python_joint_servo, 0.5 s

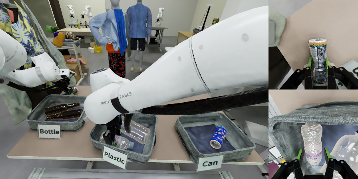R joints 66 19 -6 -109 6 117 -17, 287 83 49, -15 -11 -98, 96 -27 -12, 64. L joints 5 22 7 -112 -21 146 53, 662 489 23, 24 -12 -96, -43 -90 1, 35. Camera -37 5 575, 82 -1 -58, 1 -100 3
right.servo_j([1.154, 0.328, -0.104, -1.897, 0.100, 2.039, -0.299])
right.gripper.move(0.064)
left.servo_j([0.084, 0.386, 0.127, -1.963, -0.369, 2.541, 0.920])
left.gripper.move(0.035)

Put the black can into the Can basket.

right.servo_j([1.153, 0.321, -0.105, -1.878, 0.098, 2.013, -0.298])
left.servo_j([0.084, 0.372, 0.128, -1.958, -0.358, 2.523, 0.911])
left.gripper.move(0.000)
